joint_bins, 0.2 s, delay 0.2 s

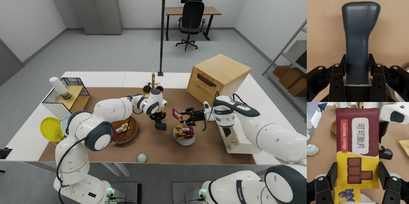R joints 15 -20 -14 -150 73 116 -123, 417 -173 206, 12 91 -41, 99 -13 -1, 66. L joints -20 22 -22 -107 5 131 -45, 495 -13 48, -2 -7 -100, 6 -100 7, 42. Camera -81 17 964, 65 1 -76, 1 -100 -1

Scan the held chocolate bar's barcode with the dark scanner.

128 128 128 128 128 128 128 77 128 129 128 127 127 130 129 192
